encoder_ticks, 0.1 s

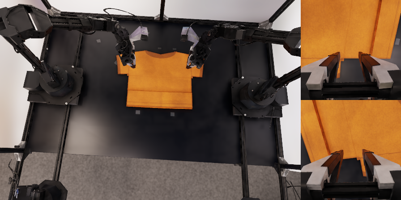R joints -37 1 36 34 51 -43, 123 -141 95, -28 36 -89, 91 -19 -36, 32. L joints 32 5 31 -35 53 41, 110 117 90, -33 -33 -89, -90 -16 40, 32. Camera -283 21 928, 26 1 -97, 6 -100 1
1631,2055,2457,2434,2628,1564,32,2417,2109,2403,1651,2649,2513,32

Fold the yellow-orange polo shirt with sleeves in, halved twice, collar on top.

1723,2032,2497,2400,2600,1634,33,2331,2093,2431,1682,2620,2444,33
